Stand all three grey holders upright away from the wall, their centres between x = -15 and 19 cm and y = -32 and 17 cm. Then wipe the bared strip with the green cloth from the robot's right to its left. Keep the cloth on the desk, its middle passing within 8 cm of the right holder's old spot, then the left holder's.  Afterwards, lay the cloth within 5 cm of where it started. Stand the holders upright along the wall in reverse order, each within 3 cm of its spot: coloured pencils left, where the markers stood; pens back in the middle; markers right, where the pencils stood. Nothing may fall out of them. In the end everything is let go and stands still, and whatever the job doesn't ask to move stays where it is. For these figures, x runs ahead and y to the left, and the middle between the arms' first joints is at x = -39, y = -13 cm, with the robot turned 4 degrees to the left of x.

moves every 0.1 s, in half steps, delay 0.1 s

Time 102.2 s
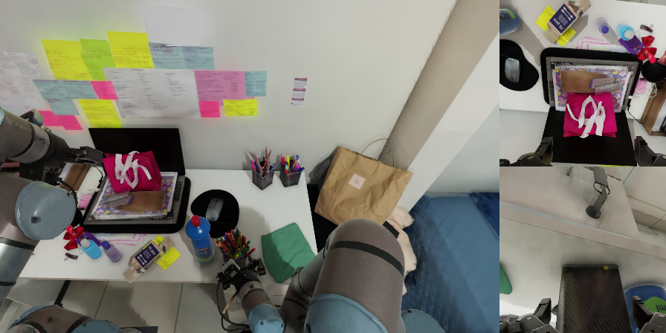C549 R492727342472560575406500465081 L393630367497587550400501493087

R500490500500500500460
R500478500500500500460
R500472500500500500460
R500472500
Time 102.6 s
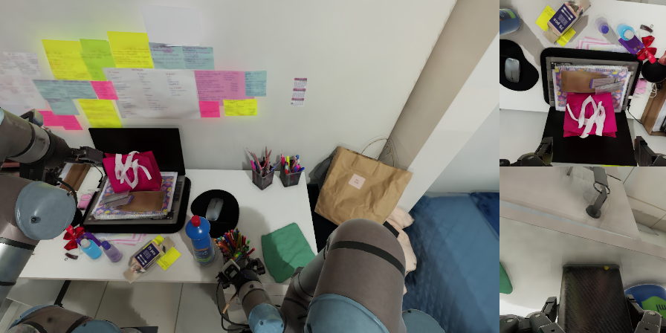C549 R492726342472561575406500465076 L393630367497587550400501493087

R500480500
R500488500
R500492500
R500494500
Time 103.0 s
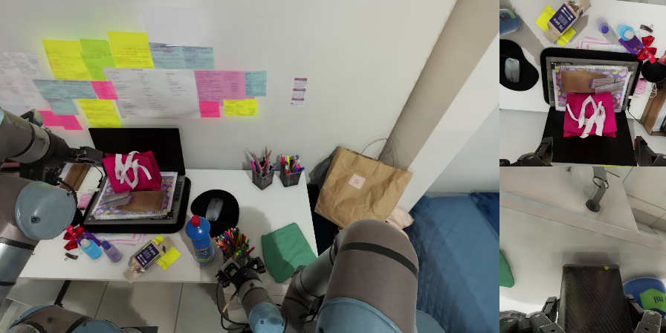C549 R492724342472560575406500465076 L393630367497587550400501493087

R500496500
hold
hold
hold
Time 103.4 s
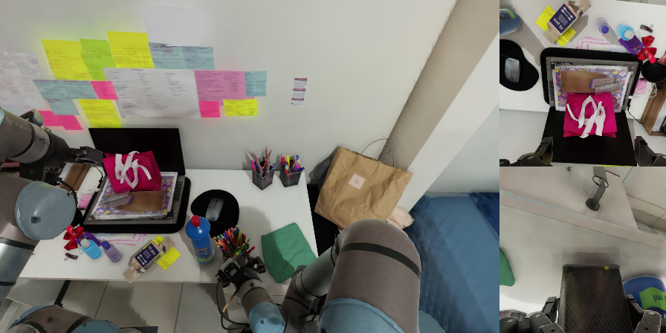C549 R492723342472560575406500465076 L393630367497587550400501493087

hold
R503496520
R512482569500504500490
R526464634500510500490
R545444689500512500490
R562434712500514500490
R563438690500512500490
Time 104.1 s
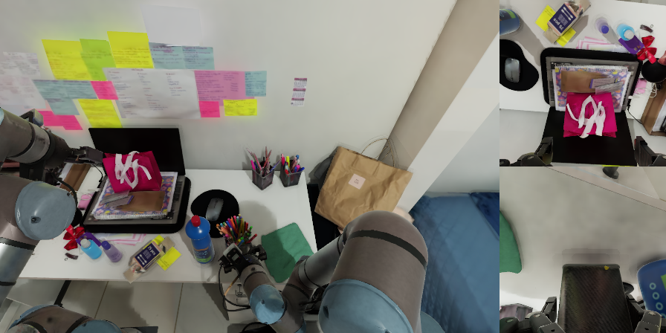C549 R494720355474561575405500468076 L393630367497587550400501493087

R550454637500508500490
R533470586
R517484545
R509492523
